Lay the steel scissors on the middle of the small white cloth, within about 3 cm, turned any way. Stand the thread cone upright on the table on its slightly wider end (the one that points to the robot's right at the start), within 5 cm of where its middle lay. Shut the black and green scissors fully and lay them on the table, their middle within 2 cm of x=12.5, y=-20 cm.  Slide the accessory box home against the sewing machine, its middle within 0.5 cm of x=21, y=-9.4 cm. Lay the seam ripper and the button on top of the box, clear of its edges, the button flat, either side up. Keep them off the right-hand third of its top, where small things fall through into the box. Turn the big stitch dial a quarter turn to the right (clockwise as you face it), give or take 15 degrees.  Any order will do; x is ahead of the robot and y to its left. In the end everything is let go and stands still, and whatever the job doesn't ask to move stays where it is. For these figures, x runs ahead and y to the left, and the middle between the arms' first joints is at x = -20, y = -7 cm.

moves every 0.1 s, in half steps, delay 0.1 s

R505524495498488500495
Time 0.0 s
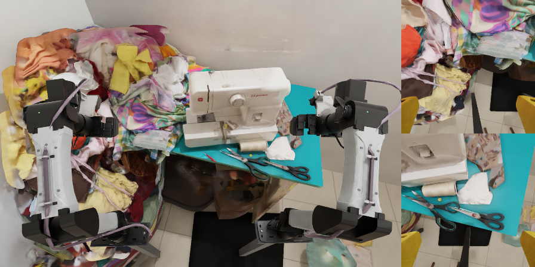C556 R593646355499588548600501499094 L417648354500588547600500502094

R510548490496474497495
R512562490496460497492
R508558491501450496494
R505560497500444498492
R502566498500440500494
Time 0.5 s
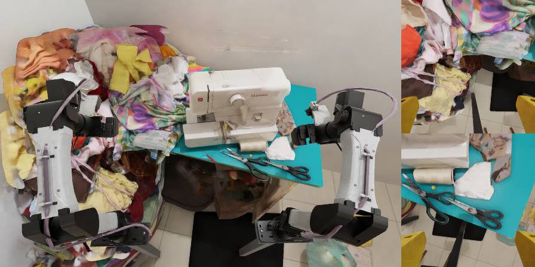C556 R597660353492591541598501518081 L417648354500588547600500502094

R504566501500440500492
R504568501502440500495
R504566501502440500492
R504564499502440500494
R504564501504440499492
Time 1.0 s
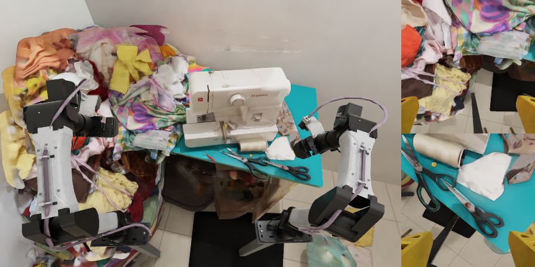C556 R599675351480593532587502549068 L417648354500588547600500502094

R506566499504440499495
R507566497504442501492
R509566498504442501494
R509568498502442500492
R509566498504442501494
